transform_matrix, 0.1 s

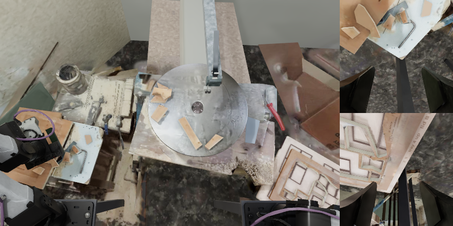R -39 -600 -251, 0 -3 -100, -97 23 -1, 70. L 192 434 -148, 32 11 -94, 43 -90 4, 78. Camera 55 1 738, 32 0 -95, 1 -100 0
right matrix: -0.226 -0.974 0.000 -0.039 -0.974 0.226 -0.031 -0.600 0.030 -0.007 -1.000 -0.251; gripper: 0.070
left matrix: 0.848 0.426 0.316 0.192 0.412 -0.904 0.112 0.434 0.333 0.035 -0.942 -0.148; gripper: 0.078

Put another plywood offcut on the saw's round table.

right matrix: -0.226 -0.974 0.000 -0.039 -0.974 0.226 -0.030 -0.600 0.029 -0.007 -1.000 -0.251; gripper: 0.071
left matrix: 0.747 0.549 0.374 0.208 0.492 -0.836 0.243 0.509 0.446 0.002 -0.895 -0.190
